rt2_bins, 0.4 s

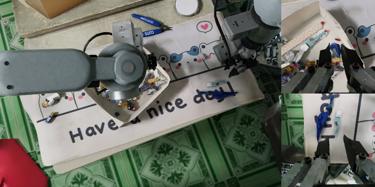R 474 -235 89, -14 11 -98, 93 36 -9, 21. L 503 -10 83, 41 -14 -90, 6 -98 18, 15. Camera 131 -9 980, 30 1 -95, 2 -100 0

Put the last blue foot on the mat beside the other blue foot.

0 130 137 128 130 127 131 193 121 136 129 128 128 128 255
